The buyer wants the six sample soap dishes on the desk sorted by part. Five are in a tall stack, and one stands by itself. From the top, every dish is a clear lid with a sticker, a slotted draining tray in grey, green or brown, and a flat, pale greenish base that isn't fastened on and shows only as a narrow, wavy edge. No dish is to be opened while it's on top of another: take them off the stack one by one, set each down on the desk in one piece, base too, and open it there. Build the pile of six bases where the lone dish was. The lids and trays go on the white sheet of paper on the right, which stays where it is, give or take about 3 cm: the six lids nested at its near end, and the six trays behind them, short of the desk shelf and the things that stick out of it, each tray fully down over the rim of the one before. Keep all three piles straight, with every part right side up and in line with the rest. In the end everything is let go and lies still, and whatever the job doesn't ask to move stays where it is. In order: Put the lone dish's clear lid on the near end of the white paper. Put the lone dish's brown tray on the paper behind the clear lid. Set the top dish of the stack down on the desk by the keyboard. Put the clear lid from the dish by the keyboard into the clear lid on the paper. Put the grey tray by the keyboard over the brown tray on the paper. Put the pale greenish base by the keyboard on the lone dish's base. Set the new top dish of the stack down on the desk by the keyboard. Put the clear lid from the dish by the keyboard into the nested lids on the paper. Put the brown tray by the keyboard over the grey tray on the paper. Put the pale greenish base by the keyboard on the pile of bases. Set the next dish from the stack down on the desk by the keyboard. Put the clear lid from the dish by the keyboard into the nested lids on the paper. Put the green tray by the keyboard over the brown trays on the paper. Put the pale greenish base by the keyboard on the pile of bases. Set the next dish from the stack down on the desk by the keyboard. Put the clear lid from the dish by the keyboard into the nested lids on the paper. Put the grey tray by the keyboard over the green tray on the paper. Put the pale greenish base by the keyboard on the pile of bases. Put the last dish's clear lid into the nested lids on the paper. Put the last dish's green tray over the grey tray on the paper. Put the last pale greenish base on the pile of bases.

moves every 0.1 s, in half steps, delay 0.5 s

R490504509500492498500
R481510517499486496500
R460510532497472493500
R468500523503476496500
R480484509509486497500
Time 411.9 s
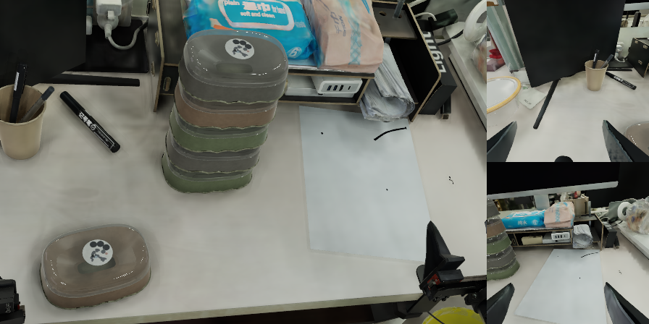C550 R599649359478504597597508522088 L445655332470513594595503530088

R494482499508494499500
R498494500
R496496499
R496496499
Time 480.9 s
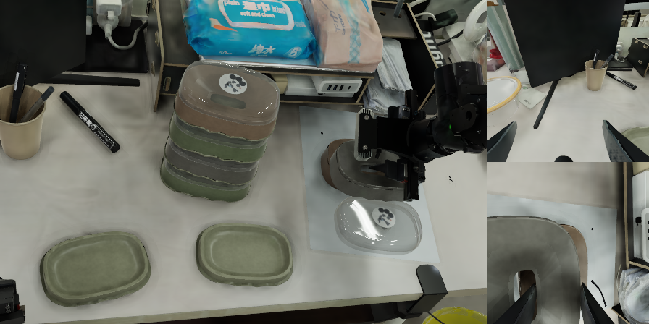C550 R587675407469586540499458591041 L445655332470513594595503530088

R502502513500502500490
R504502525
R504504533502502502490
R506504536
R504504533
R503506527
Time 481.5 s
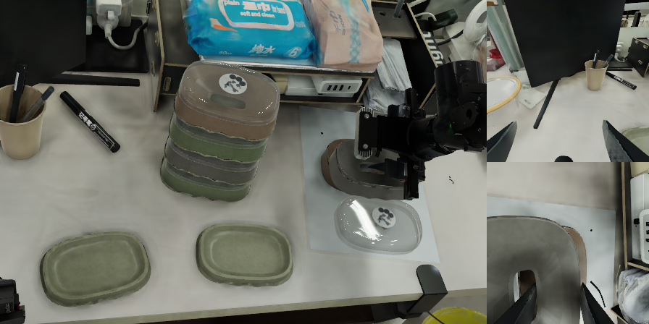C550 R587675407468586540498458591041 L445655332470513594595503530088

R503508517
R502508511
R501506506
R499508504
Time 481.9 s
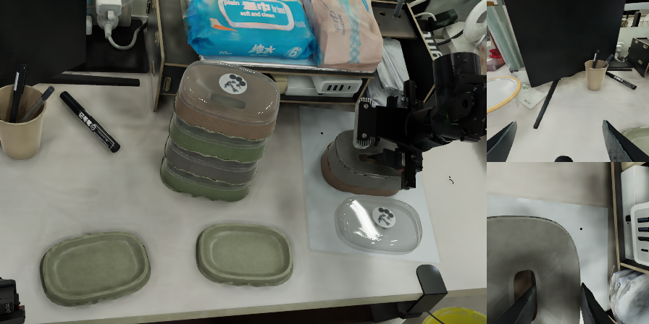C550 R588676414468585541500457590041 L445655332470513594595503530088

R500508502
R500510502
R500512502
R500512502
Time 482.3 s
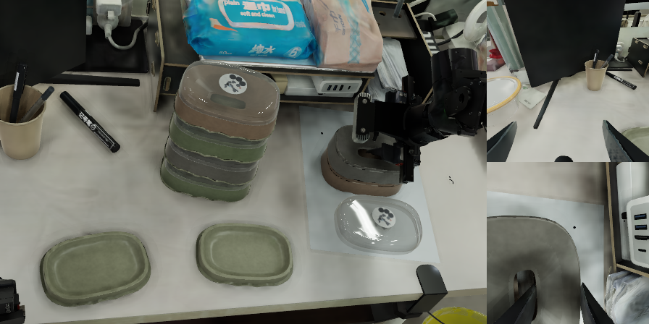C550 R588677417468586540500457590041 L445655332470513594595503530088

R500508500
hold
hold
hold
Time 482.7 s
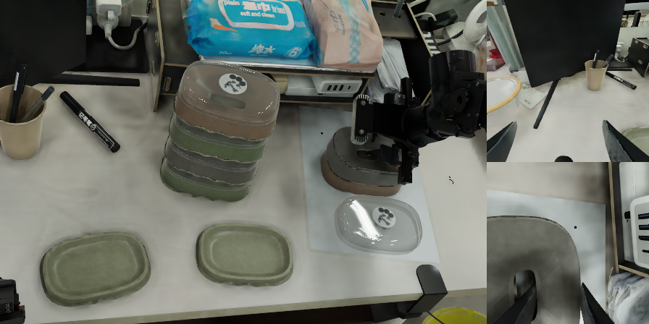C550 R588678417468586540500457590041 L445655332470513594595503530088

hold
R500502500502500500514
R500500500502500500510
R502500500500502500506
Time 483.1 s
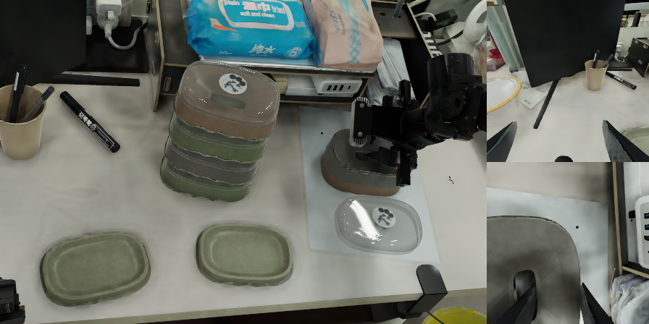C550 R588680417468586540500457590041 L445655332470513594595503530088

hold
hold
hold
R501478494
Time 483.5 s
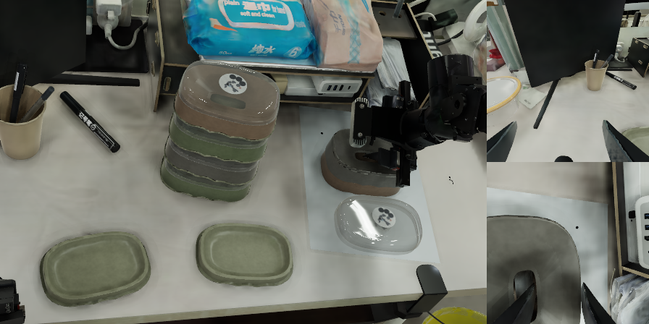C550 R588680417467585541500456590046 L445655332470513594595503530088

R502456490
R502436490
R499430492
R483458471493498503505
R468484452487498506505
R454506437485496507510
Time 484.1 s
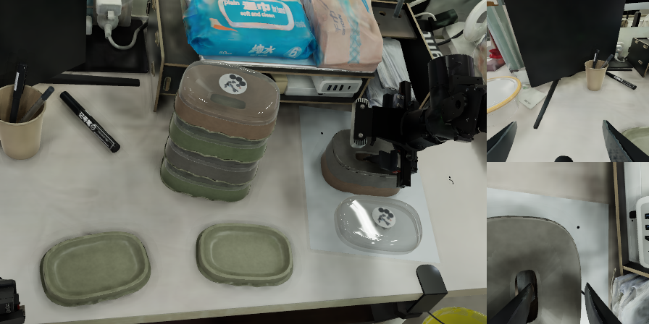C550 R588678416467585540500457590050 L445655332470513594595503530088

R448514434484496509508
R450514437484496509500
R467508458488498508500
R465508457488498508507
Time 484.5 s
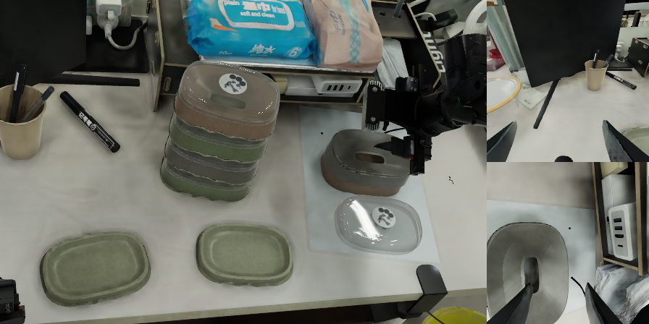C550 R587668413467586539500458591052 L445655332470513594595503530088

R458510448486498510507
R450514439484498511500
R461508455488498508500
R463508457488498508508
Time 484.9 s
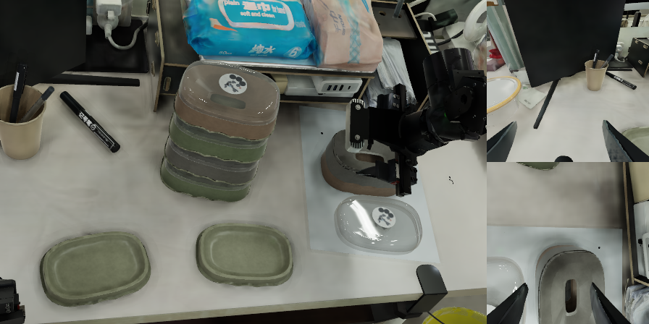C550 R578671400462588529499468595060 L445655332470513594595503530088

R458510448486498510508
R450514437484496511505
R463508455488498508500
R462508459490498509508
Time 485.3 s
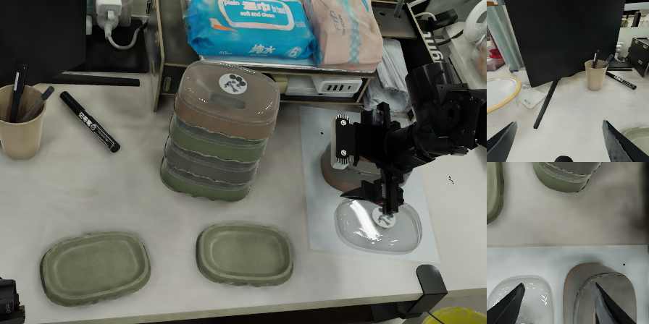C550 R572673392458588522499476597067 L445655332470513594595503530088

R457510452488498510508
R453514445486496510500
R463510457488498508500
R471510469492500509506
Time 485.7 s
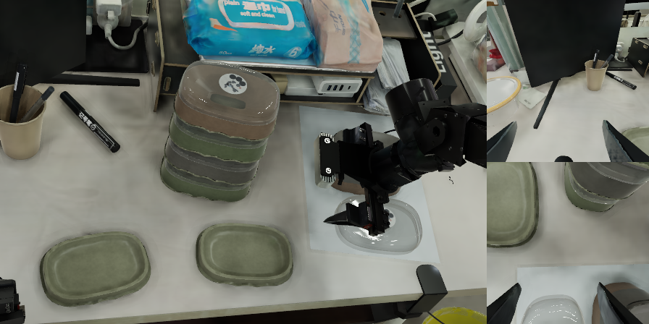C550 R564676381454588512497485599075 L445655332470513594595503530088

R474510475493500507506
R475510478495498507500
R479510482495498505500
R484510485495500505500
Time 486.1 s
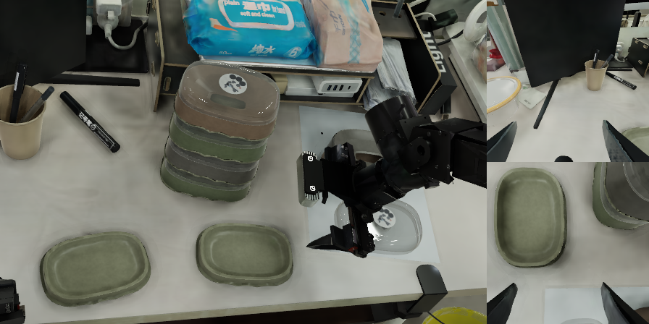C550 R558678373451587505496492600082 L445655332470513594595503530088

R486508487495500505500
R488510488495500503500
R486508487
R486510485495498503500
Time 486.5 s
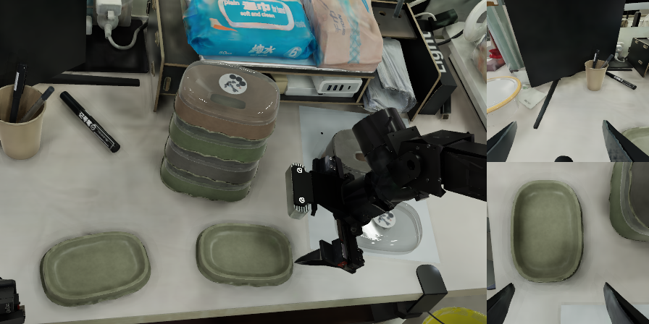C550 R554680368449586502496495600087 L445655332470513594595503530088

R490508490
R493504495
R494502497
R494502497
